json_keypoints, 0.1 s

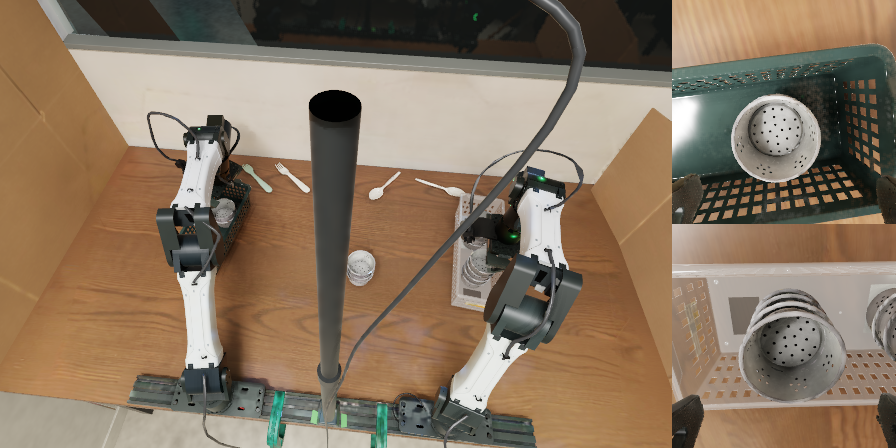R 362 -361 159, 2 -1 -100, 99 -13 2, 92. L 495 361 137, 14 25 -96, 95 -29 7, 91. Camera -112 -8 930, 56 4 -83, 9 -100 2
{"right": {"points": [360.0, -359.8, 278.6, 306.6, -353.1, 157.5, 417.9, -368.0, 159.7]}, "left": {"points": [477.3, 331.2, 252.3, 547.7, 345.0, 141.1, 441.4, 377.4, 133.7]}}

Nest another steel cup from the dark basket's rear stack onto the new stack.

{"right": {"points": [359.8, -359.8, 278.7, 306.5, -353.0, 157.5, 417.9, -367.9, 159.8]}, "left": {"points": [479.0, 340.2, 234.2, 544.9, 352.4, 119.9, 438.1, 385.6, 116.7]}}
